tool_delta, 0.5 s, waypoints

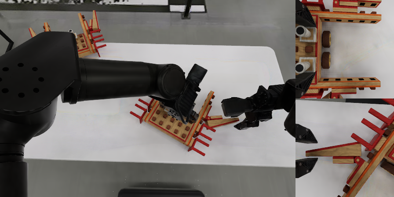R 350 662 184, 0 100 0, -11 0 99, 33. L 114 650 214, 8 98 16, 86 1 -51, 94. Camera 740, 0 92 39, 100 0 0

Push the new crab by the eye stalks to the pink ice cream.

R500503468499500500501 L500500500500500500459
